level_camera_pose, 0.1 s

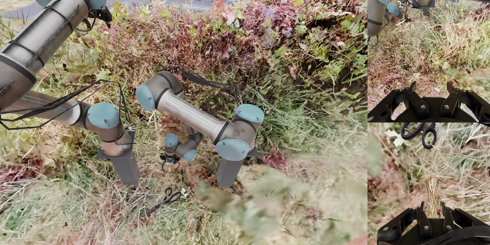R -76 1125 667, -5 99 15, -100 -6 6, 50. L -391 338 917, 0 88 48, -100 1 -2, 88. Camera 1437, 1 74 68, 100 -1 0
R481781417495599515400494506050 L402584479500588548400501498088

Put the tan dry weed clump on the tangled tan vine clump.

R486770407499600504400498506079
